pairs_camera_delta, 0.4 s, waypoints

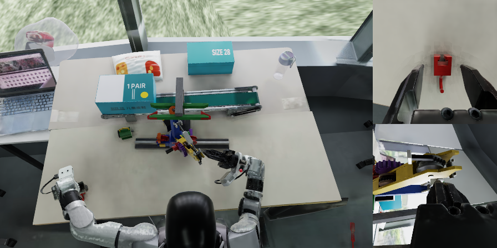R 68 92 887, -94 -32 -13, 21 -25 -94, 0. L -414 261 1035, -5 28 96, 93 -34 14, 46. Camera 1063, -2 -45 -90

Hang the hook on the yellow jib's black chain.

R: position x=+0 y=+0 z=+0 rotation rx=+0.0 ry=+0.0 rz=+0.0 | L: position x=-9 y=+12 z=+6 rotation rx=-1.5 ry=-1.8 rz=-0.3 grip=-4
